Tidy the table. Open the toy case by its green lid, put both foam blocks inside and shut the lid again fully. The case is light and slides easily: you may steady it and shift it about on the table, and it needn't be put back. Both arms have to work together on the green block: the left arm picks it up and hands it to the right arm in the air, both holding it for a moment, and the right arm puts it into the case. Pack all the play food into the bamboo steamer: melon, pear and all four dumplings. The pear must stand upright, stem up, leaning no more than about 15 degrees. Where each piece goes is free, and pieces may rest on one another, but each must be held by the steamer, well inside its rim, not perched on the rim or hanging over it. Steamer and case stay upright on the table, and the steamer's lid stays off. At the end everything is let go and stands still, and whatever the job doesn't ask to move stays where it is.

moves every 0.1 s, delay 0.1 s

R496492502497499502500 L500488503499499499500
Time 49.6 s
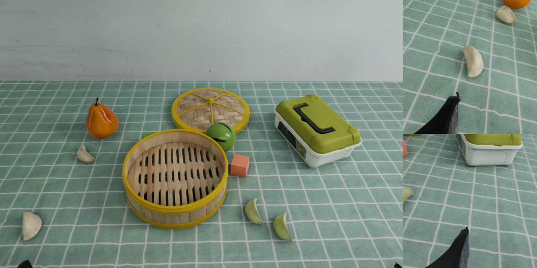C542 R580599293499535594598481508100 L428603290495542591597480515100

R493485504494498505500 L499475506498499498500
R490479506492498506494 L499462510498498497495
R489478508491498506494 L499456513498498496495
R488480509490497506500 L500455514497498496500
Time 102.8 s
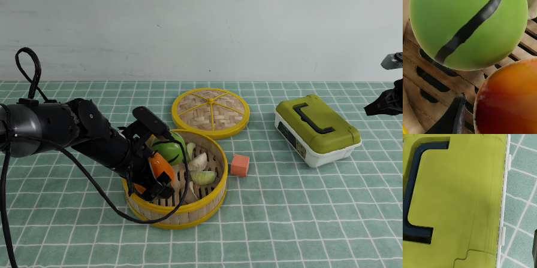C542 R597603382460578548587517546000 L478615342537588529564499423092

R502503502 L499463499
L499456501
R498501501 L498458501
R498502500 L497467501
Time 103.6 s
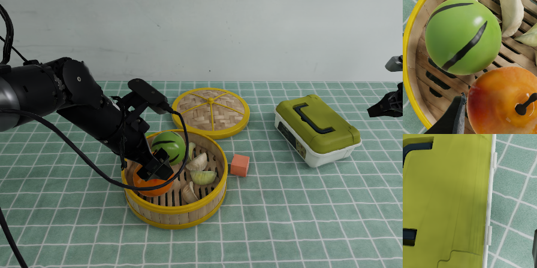C542 R599605383459577549588518544000 L478600341537588528563497423092

L496481501
L496482502
L496482502
L496482502
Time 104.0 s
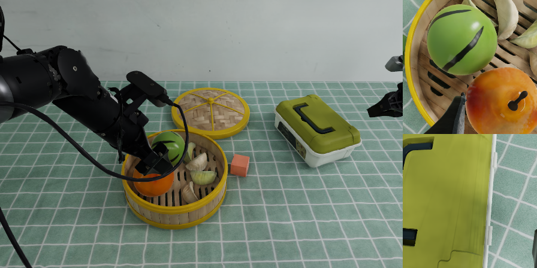C542 R599605383459577549588519544000 L478596341538589527563497422092

L496484501
L496487501
L496489502
L496490502
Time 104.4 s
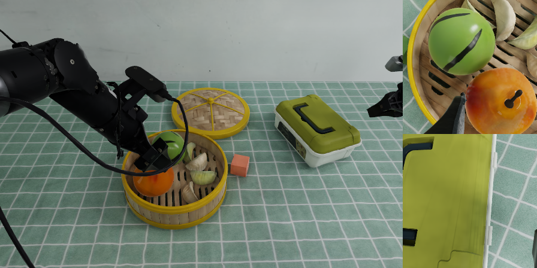C542 R599605383459577549588519544000 L478594341538589527563497422092

L496490503
L497493502
L498496501
L498498501
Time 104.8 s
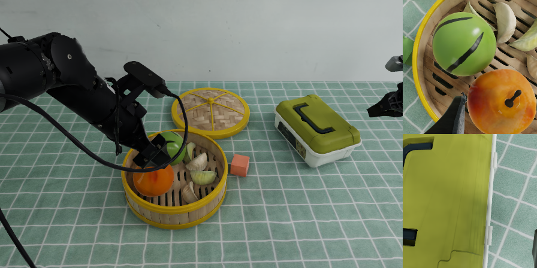C542 R599605383459577549588519544000 L478592341537588529563499422092

hold
hold
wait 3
R498510498502497502500 L512502504502497497500
R495520496505494504500 L524503509503494494500
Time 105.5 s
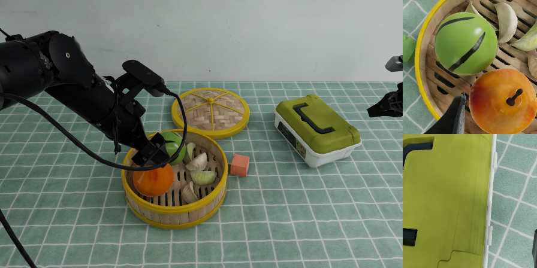C542 R598605383459577549588519544000 L477591341537588529564499423092

R491526494505493504500 L535504514504491492500
R493527493505494504500 L543507515504490490500
R493526494505495503500 L546510516504489489500
R497518496504496502500 L532508512503493492500
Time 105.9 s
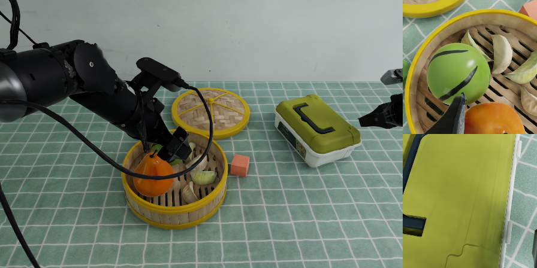C542 R595610381451573549583522551000 L485591345540584536570498428092

R495511495 L532507512503492492500
R492507493500500501500 L536508513503492492500
R488505491 L544508515504490490500
R490500494 L533506512504493492500
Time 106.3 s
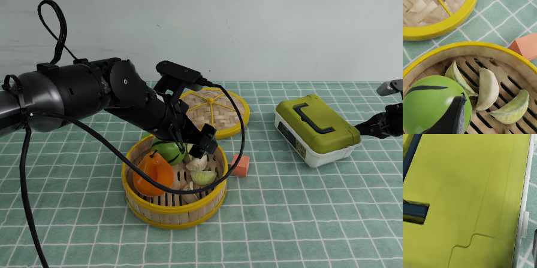C542 R592616379447570548581524554000 L498593349544578544577493436092

R488497493501499502500 L533505513504492492500
R486496491500498504500 L536505515505491491500
R485497488499498505500 L543505517506490490500
R487498489499498504500 L533505512504493493500
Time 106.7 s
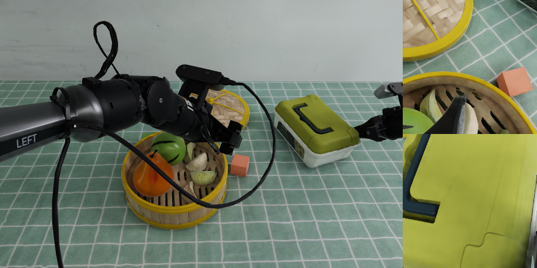C542 R589616377446569549581526553000 L509595354546572552582488444092

R484498488498497504500 L534504512504493492500
R481498487498497505500 L537504514505492491500
R478498485498496506500 L544504516506491489500
R481497488498496505500 L534504511505494492500
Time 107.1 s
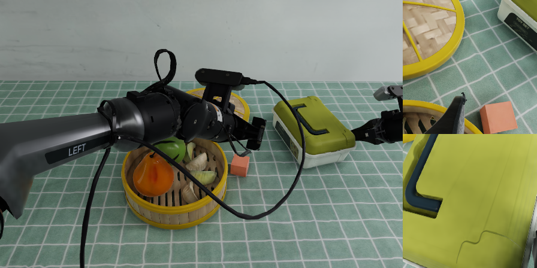C542 R587616375443567548580531552000 L520596358546566560586484452092

R480497489498496505500 L535505510504494492500
R478498488498496505500 L538506511505493492500
R475498486498497506500 L544507512505492490500
R473498485498496505500 L542513508504495493500
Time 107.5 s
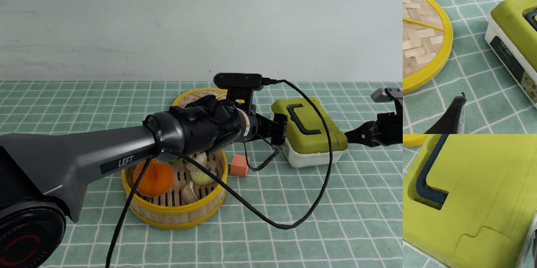C542 R582615372439565546577536552000 L530597363544558568589478461092

R473498486498496505500 L535518504502498496500
R477498488499496504500 L525519502
R489498490500497502500 L519519500
R498498491 L516517499
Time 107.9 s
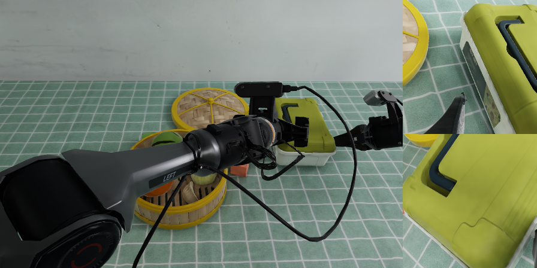C542 R577615370435563544575540553000 L540601366545553572589474463092

R503498492 L515516498
R504498492 L513514498
R507498491501497501500 L510510497
R508499491502496501500 L507507496
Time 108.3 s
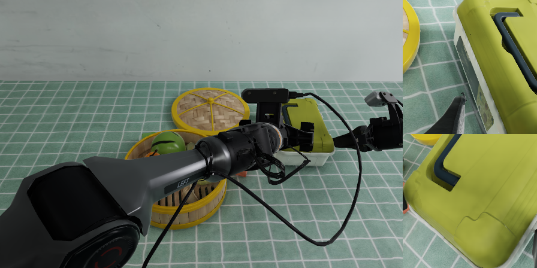C542 R577615369434562543573541554000 L544605367544553572590475463092

R508500491503495501500 L505506496
R506501493503495501500 L505505496
R503503493504494502500 L505506496
R501504493505493503500 L505506496
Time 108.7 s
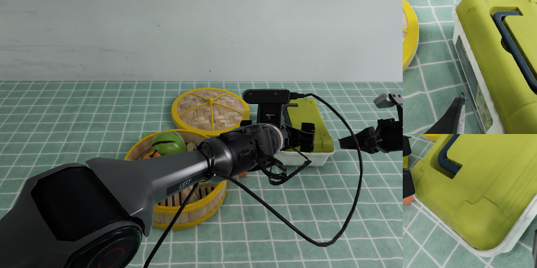C542 R579614367432560542571540558000 L544605367544553572590475464092

R501503495504494503500 L504505497
R501502496502497502500 L502503498
R500501497
hold
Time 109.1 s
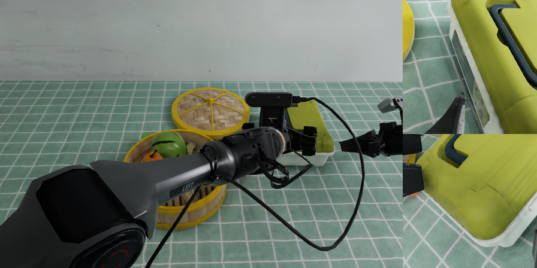C542 R579615366428556541567540563000 L545607366545554571589475463092

R500501498
R500501498
R500501498
R500501498
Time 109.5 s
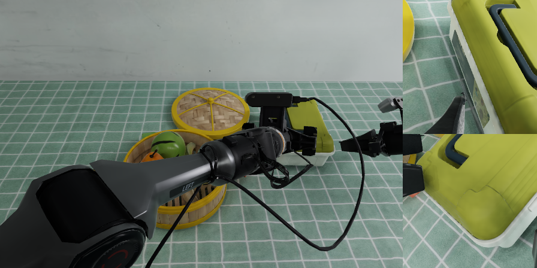C542 R579615366428556541567539563000 L545607366545554571589475463092

R500501498
hold
hold
hold
hold
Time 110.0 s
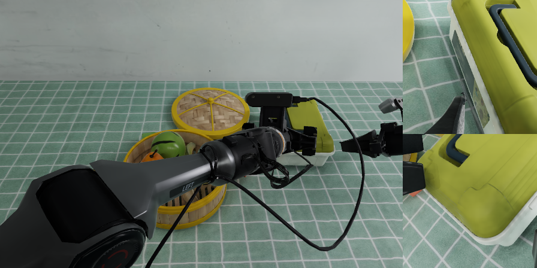C542 R579615365428556541566540563000 L545607366545554571589475463092

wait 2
R499499502499500499500 L504500498500499499500
R497499504497500498500 L507500497
R497498505497501497500 L509501496500498499500
R497498505497501497500 L508500498
R497498506498500497500 L507500498500497500500
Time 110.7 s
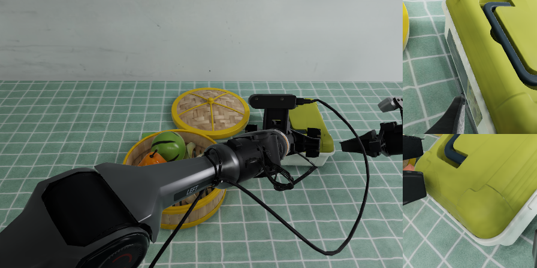C542 R579615365428557540567542561000 L547607365545553572590475463092

R497497507499500496500 L507499499500497500500
R498497508499501495500 L508499498500496500500
R498498507499501496500 L507500498
R499498507500501496500 L504500498
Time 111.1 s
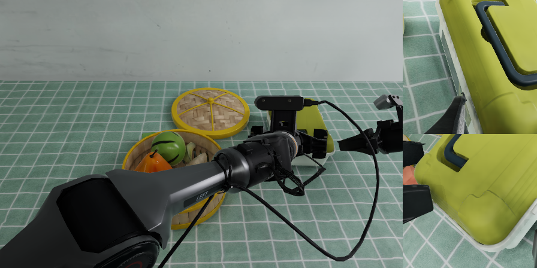C542 R578615366429560538568542560000 L550607364542553573591476465092

R500497506
R500497505
R500497505
R500497505
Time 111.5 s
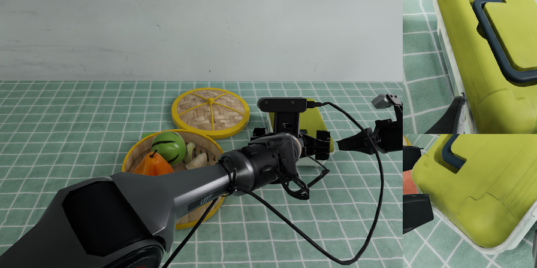C542 R578615366430561538569542559000 L550607364542554573591476466092

R500497504
R500497503
R500498502
R500498501
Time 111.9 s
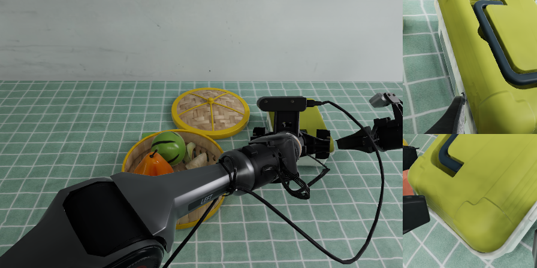C542 R578615367431562538569540560000 L550607364541553574591476467092

hold
hold
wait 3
L502503500
R500499500 L504506500
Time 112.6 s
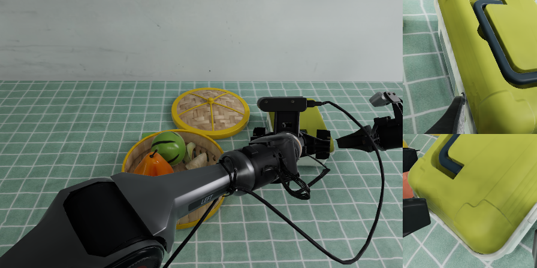C542 R578615368432562539570540560000 L550607364541553574591476467092

R497499500 L507506500
R494499500 L509504500
R491500500 L509502499
R490501500 L509502498
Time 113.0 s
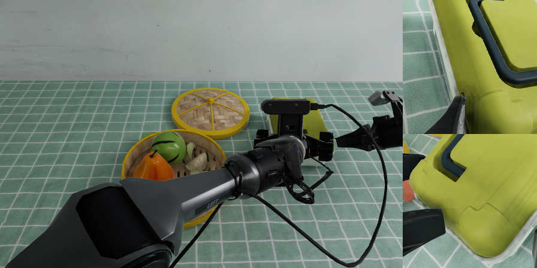C542 R577614368432562539570539560000 L553609364541553574591476467092

R490502499 L510503498
R490503498 L512504497
R489503497498500502500 L512504496
R487503496497499503500 L513504494499503499500
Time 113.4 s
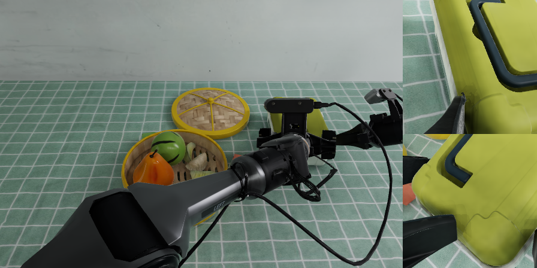C542 R576613369433563540571537560000 L554608365539553575592477469093

R487503496497498503500 L513502492499504499500
R487503495497498503500 L512499492499504499500
R487502495498498503500 L512496491500505501500
R487502495498498503500 L512493490501506502500
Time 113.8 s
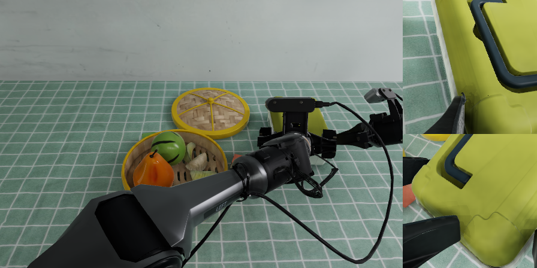C542 R576613369434563541572537559000 L554609366538554575593478469093

R487501495498497503500 L512490490503507503500
R487500495498497503500 L513487489503508503500
R489499495498498503500 L513484489504508503500
R489499495498498503500 L514481489504508502500
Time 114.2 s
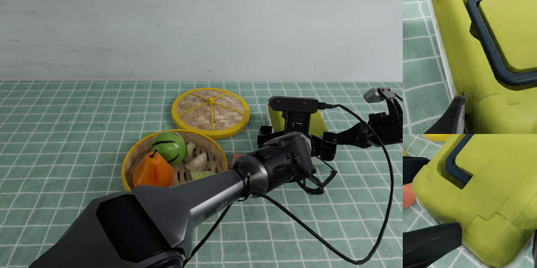C542 R576613369434563541572537559000 L553609366536556575593485466093

R489499495498498503500 L514480490504507500500
R490499495498498502500 L514477490504507500500
R490498495498498502500 L514475490504507500500
R491499495498498502500 L514476490504507500500
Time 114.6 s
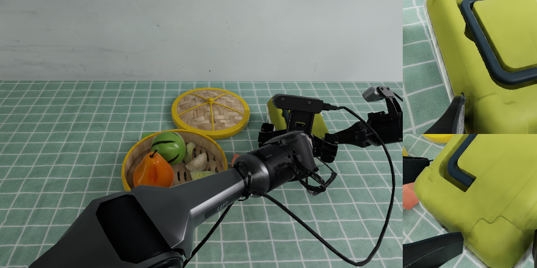C542 R575612369433563540571538559000 L553608365536556574592491462093

R492500495498498502500 L513477490504507500500
R492500495499498502500 L513480491503506498500
R493500495499497502500 L513482492502505497500
R493500495499497502500 L512483492502504496500
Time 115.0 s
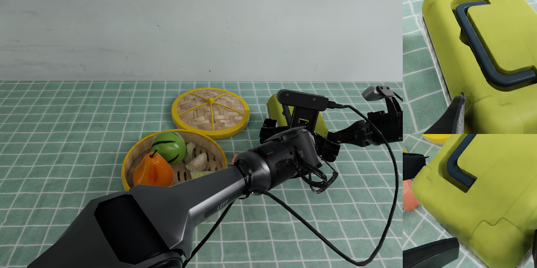C542 R574612369433563540571538559000 L554606365536556574591495460093

R493500496499498502500 L512484492502504496500
R493501496499498502500 L512485492502504496500
R494501496499498502500 L512485492502504497500
R494501496 L512487492502504497500
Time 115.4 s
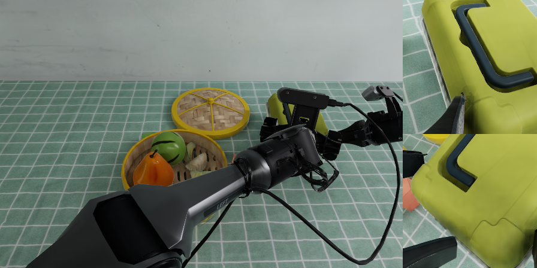C542 R574612369433563540571538559000 L554605364537556574591494459093

R495501497 L511491493501504497500
R495501497 L510494494501503498500
R496501497 L510496494501503498500
R496501497 L509498495501503498500
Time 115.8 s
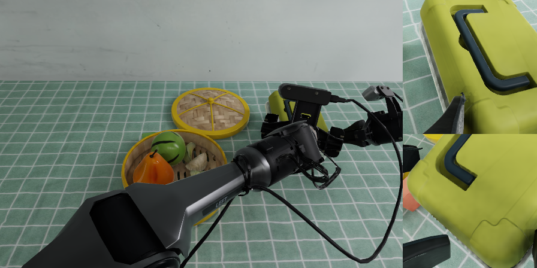C542 R574612369433562540571539559000 L554602364537555575591494459093

R496501498 L508498495500503498500
R496501498 L508499495
R495501498 L506500496
R495500498 L505501496
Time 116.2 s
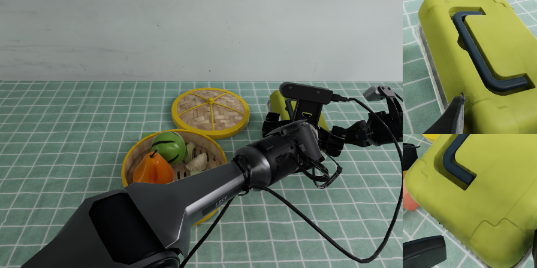C542 R575612369433562540571539558000 L555601364539554575590494458093

R494500498 L505502496
R494501498 L505502497
R494501498 L505502497
R494500498 L505502496
R494500498 L505502497
R494501498 L505502497
R494501498 L505502497
R494500498 L505502497
R494500498 L504502497
